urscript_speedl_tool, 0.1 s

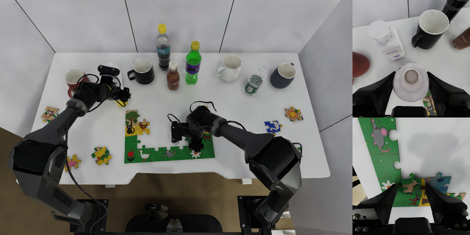R 74 833 263, 0 100 -1, -5 1 100, 69. L -230 767 441, 11 87 48, 98 0 -22, 71. Camera 850, 0 92 40, 100 0 0

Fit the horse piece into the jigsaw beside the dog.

speedl(in_tool([0.000, 0.000, 0.000, 0.00, 0.00, 0.00]), a=5) # right
rq_move(93) # right
speedl(in_tool([-0.012, -0.004, 0.008, 0.00, 0.00, 0.00]), a=5) # left
rq_move(81) # left
